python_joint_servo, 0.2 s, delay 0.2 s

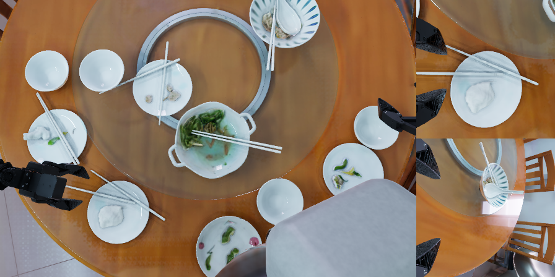R joints 18 -7 -29 -152 18 70 61, 377 -343 215, 79 21 -58, 26 -97 0, 92. L joints 70 100 25 -77 14 -40 -48, 267 442 52, -15 -42 -89, -93 37 -1, 56. Camera 169 123 1002, 19 -3 -98, -14 -99 0
right.servo_j([0.321, -0.114, -0.498, -2.658, 0.316, 1.214, 1.056])
right.gripper.move(0.092)
left.servo_j([1.224, 1.751, 0.436, -1.339, 0.243, -0.706, -0.841])
left.gripper.move(0.056)

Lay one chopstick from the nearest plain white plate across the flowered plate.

left.servo_j([1.340, 1.840, 0.434, -1.263, 0.261, -0.743, -0.737])
left.gripper.move(0.022)
